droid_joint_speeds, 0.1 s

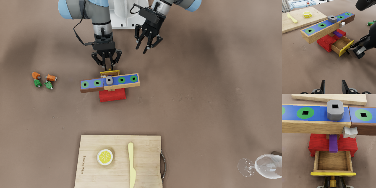R joints 13 -61 97 -74 68 74, 386 -88 30, 51 5 -86, 10 -99 0, 27. L joints -6 -110 -103 -133 -62 -41, 317 64 88, 54 -42 -73, -61 -79 0, 38. Camera 848 10 803, -39 5 -92, 5 100 4

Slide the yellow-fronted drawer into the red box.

[0.06, 0.04, -0.07, 0.04, 0.05, -0.04, 0.71, 0.00, 0.00, 0.00, 0.00, 0.00, 0.00, 0.57]
